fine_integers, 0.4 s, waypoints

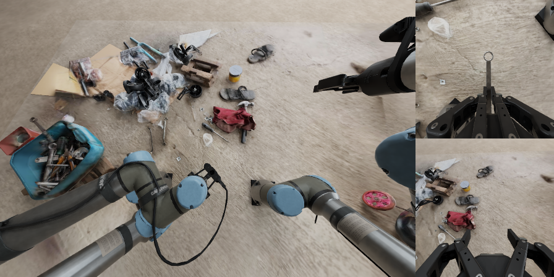R 370 -369 432, 49 0 -87, 0 -100 0, 87. L 30 53 134, 0 0 -100, -71 -71 0, 13. Camera 74 -1 760, 30 5 -95, 7 -100 -3
37042,-36902,43180,-30388,6,-7887,8729,3033,5290,13375,-28982,11996,1,1287

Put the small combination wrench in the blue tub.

37043,-36903,43182,-30388,6,-7888,8731,17876,7323,19737,-30486,7420,8,31
